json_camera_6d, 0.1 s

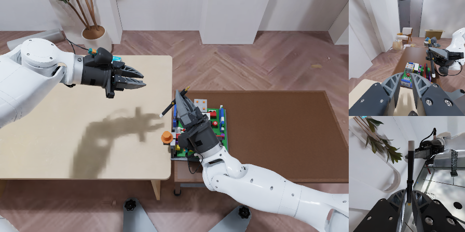R 20 -49 643, -49 -87 -6, -46 32 -83, 11. L -104 -104 681, 88 8 47, 19 85 -49, 22. Camera 814, 0 -51 -86
{"right": {"position": [0.020, -0.049, 0.643], "rotation": [-0.740, 0.380, 0.556, -0.458, 0.321, -0.829], "gripper": 0.011}, "left": {"position": [-0.104, -0.104, 0.681], "rotation": [0.438, -0.522, -0.732, 0.189, 0.849, -0.493], "gripper": 0.022}}

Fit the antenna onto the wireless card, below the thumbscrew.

{"right": {"position": [0.037, -0.040, 0.644], "rotation": [-0.798, 0.429, 0.423, -0.320, 0.293, -0.901], "gripper": 0.000}, "left": {"position": [-0.104, -0.104, 0.681], "rotation": [0.439, -0.522, -0.731, 0.189, 0.849, -0.493], "gripper": 0.022}}
